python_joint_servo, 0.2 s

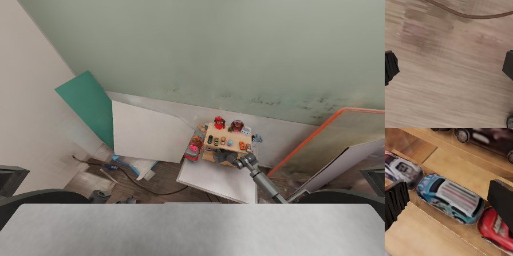R joints 105 -80 -102 -66 -4 34 13, 587 -210 73, 71 23 -67, 30 -95 0, 71. L joints 75 83 -163 -2 83 6 -25, 263 529 -273, 21 0 -98, 0 -100 1, 96. Torso joints 198. Base. Camera 63 2 1006, 64 0 -77, 0 -100 0
right.servo_j([1.825, -1.397, -1.774, -1.150, -0.061, 0.597, 0.223])
right.gripper.move(0.071)
left.servo_j([1.313, 1.451, -2.837, -0.043, 1.452, 0.099, -0.445])
left.gripper.move(0.096)
torso.move(0.198)
base.move(0.000, 0.000, 0.000)

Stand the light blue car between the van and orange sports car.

right.servo_j([1.827, -1.398, -1.774, -1.144, -0.062, 0.594, 0.223])
left.gripper.move(0.095)
base.move(0.000, 0.000, -0.001)
